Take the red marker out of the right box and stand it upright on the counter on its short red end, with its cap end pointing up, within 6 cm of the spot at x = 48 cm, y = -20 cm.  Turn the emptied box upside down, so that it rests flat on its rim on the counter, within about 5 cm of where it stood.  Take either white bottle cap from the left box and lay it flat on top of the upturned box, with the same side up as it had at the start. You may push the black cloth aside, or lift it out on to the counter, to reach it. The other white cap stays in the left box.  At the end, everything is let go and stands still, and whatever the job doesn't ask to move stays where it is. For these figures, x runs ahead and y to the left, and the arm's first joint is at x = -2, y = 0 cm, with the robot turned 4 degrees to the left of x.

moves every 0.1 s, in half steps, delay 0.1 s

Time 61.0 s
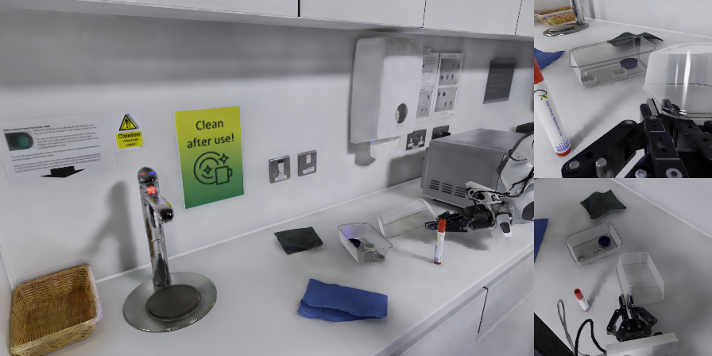C518 R622615489403524505508511599011e649527398

R531536504507498481500
R527536504507498479500
R527530504507498481500
R529526504507496481500
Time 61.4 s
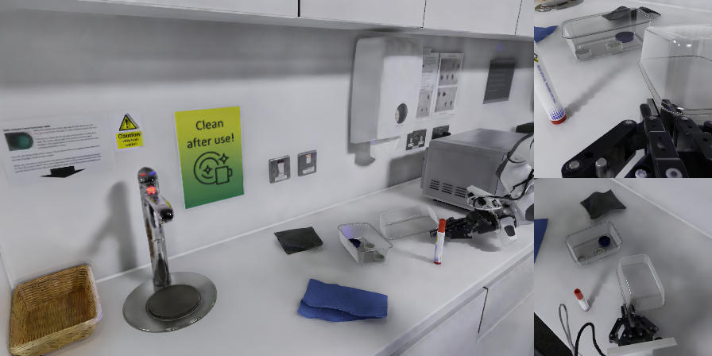C518 R627622489406535506510510599011e649528398

R537512503508496487500
R545502504509498491500
R553494504507498493500
R555494502507498495500
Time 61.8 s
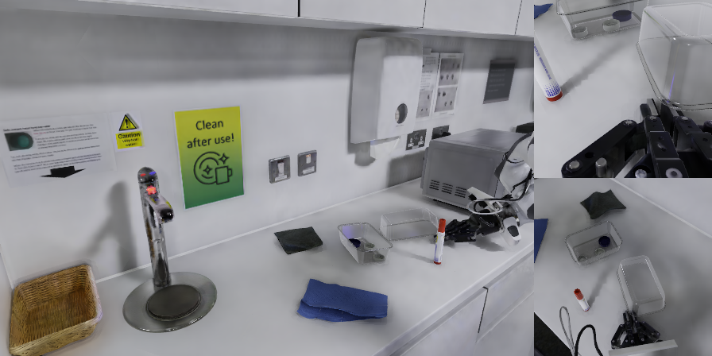C518 R632625489410543506510509599011e649529399

R545494502506498497500
R539494503506498499500
R533494501506496499500
R530494500506496501500
